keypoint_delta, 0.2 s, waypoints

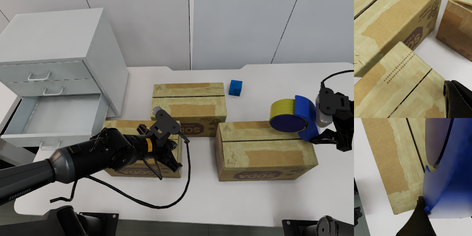R 343 501 259, -32 94 12, 30 -1 95, 58. L -52 512 232, 43 82 38, 66 1 -75, 0. Camera 705, -6 84 53, 100 8 0

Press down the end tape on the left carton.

R499502500509497535485500458 L495521481502501495504501496
